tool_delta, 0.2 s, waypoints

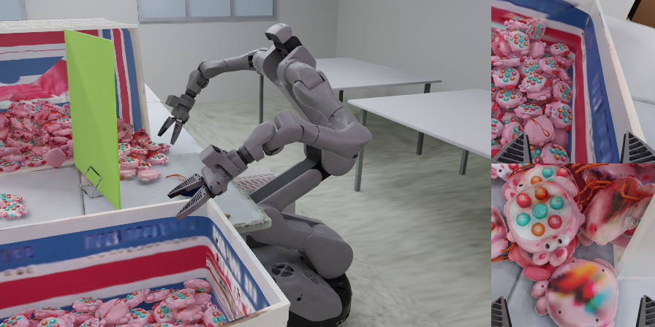R -392 695 2267, -48 83 -28, -59 -8 80, 119. L -205 600 1289, -81 57 -13, -34 -29 90, 87. Base. Camera 760, 0 34 94, 100 0 0

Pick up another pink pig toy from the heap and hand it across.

R497499524501497498501 L495544491492495500501 B500500500
